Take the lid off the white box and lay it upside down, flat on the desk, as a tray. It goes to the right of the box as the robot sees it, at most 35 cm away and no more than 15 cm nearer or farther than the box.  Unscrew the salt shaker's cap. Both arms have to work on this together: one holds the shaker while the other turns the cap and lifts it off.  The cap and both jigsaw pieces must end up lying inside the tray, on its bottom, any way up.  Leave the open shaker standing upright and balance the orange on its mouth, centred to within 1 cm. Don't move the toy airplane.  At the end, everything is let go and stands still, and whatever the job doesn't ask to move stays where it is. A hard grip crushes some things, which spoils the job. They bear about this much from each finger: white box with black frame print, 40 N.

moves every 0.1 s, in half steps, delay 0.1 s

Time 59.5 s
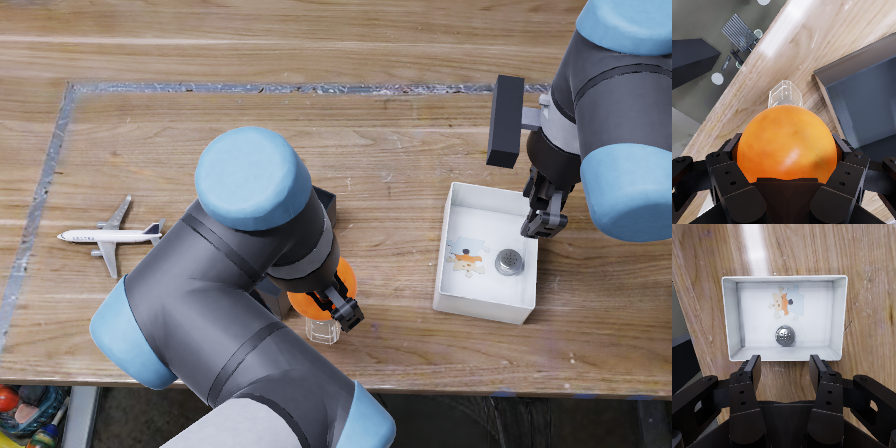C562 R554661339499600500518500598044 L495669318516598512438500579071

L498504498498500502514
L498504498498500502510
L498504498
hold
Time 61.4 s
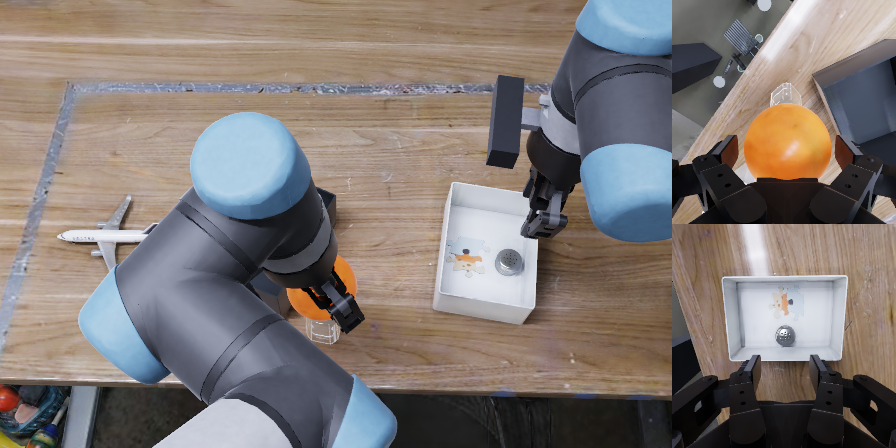C562 R554661339499600500518500598044 L493664317514598511438500579085

L454406464
L444404457
L450418462
L457434466
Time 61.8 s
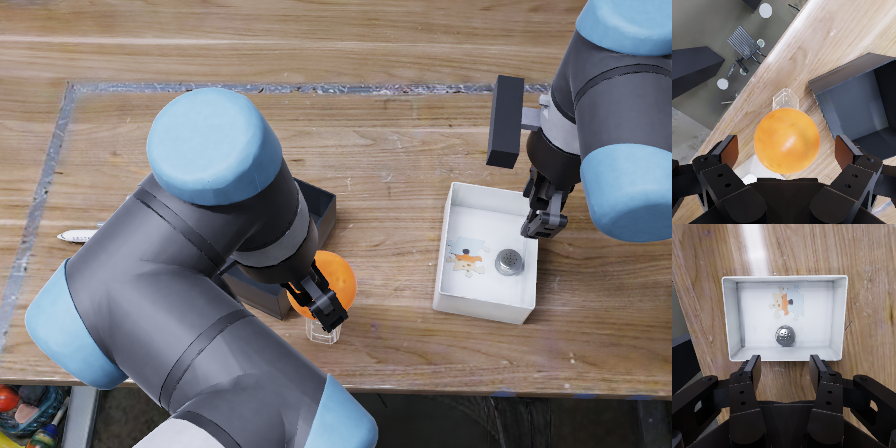C562 R554661339499600500518500598044 L488653313514598511438500579085

L471454477
L481472487
L488484493
L494490498
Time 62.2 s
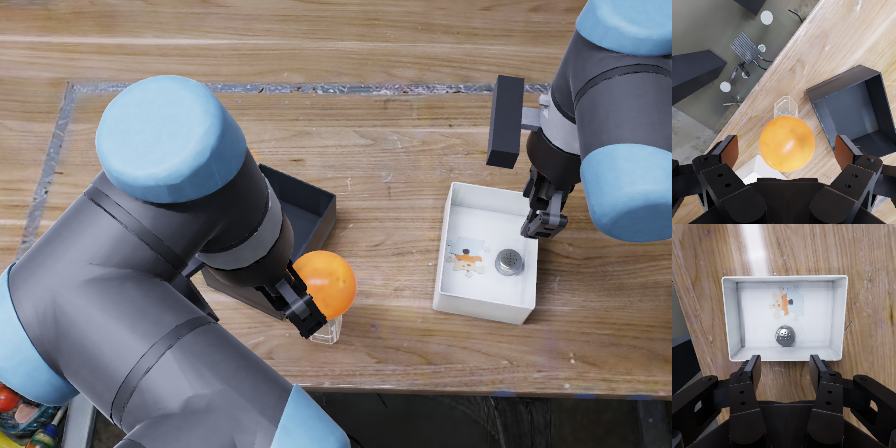C562 R554661339499600500518500598044 L484647310514598511438500579085

L496494498
L498494500
L498496500
L498496500
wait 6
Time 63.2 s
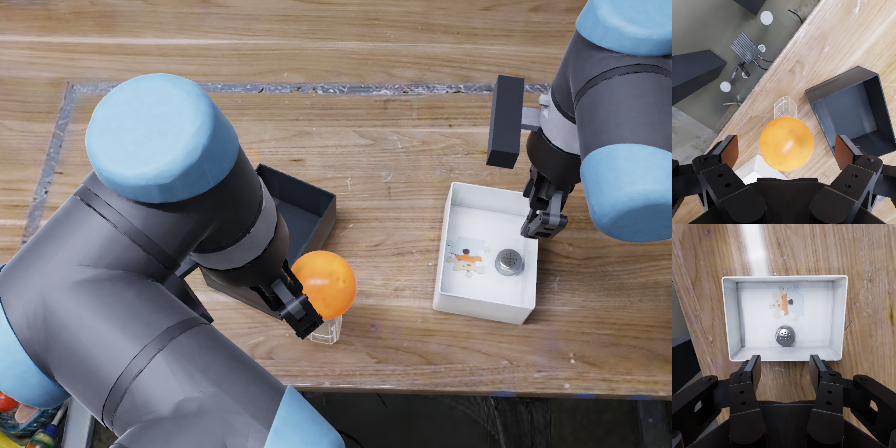C562 R554661339499600500518500598044 L484646309514598511438500579085

hold
hold
hold
hold
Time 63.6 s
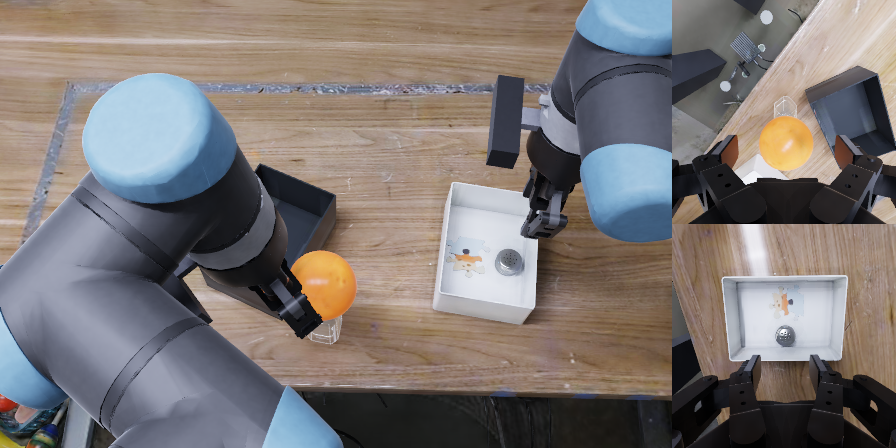C562 R554661339499600500518500598044 L484646309515598511438500579085

hold
hold
hold
hold
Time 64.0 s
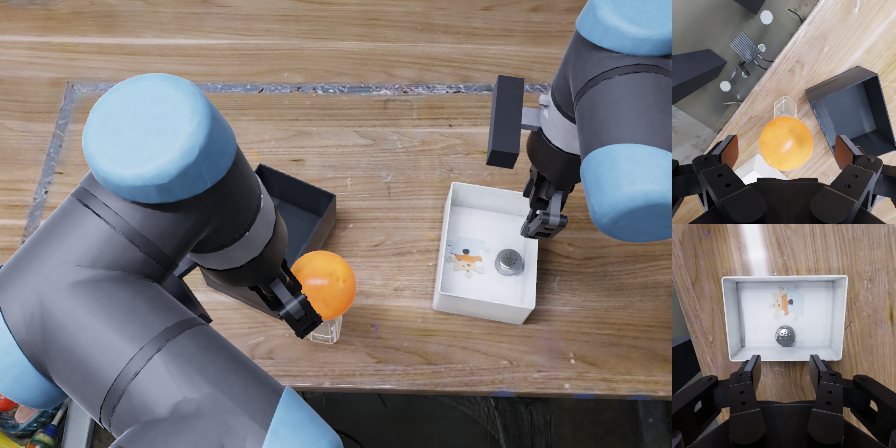C562 R554661339499600500518500598044 L484646309515598511438500579085

hold
hold
hold
hold
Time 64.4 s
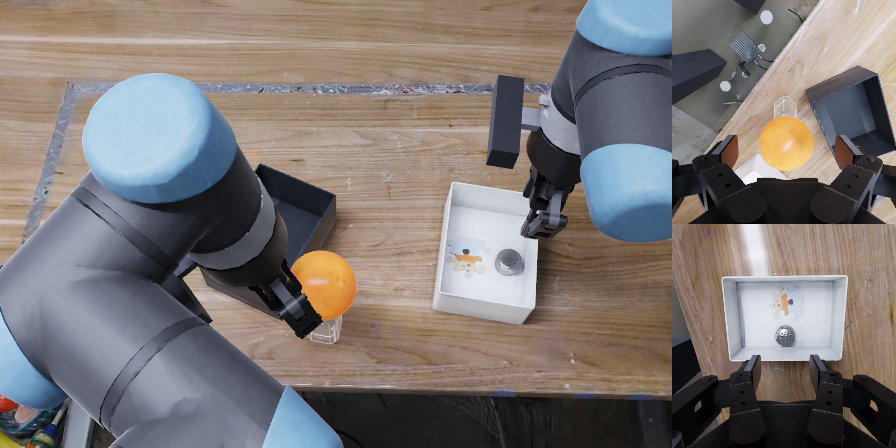C562 R554661339499600500518500598044 L484646309515598511438500579085

done
